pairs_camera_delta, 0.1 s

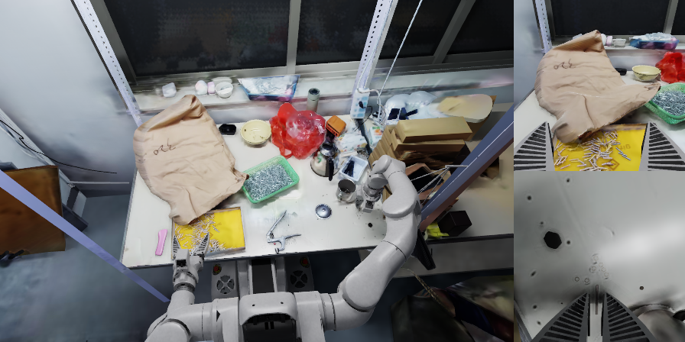R 498 171 1508, 6 48 87, -96 -21 18, 16. L -255 257 1234, -7 -55 83, 100 -8 3, 119. Camera 1378, -3 -56 -83

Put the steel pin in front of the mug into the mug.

R: position x=+0 y=+1 z=+3 rotation rx=+0.1 ry=+0.0 rz=+0.1 grip=+1
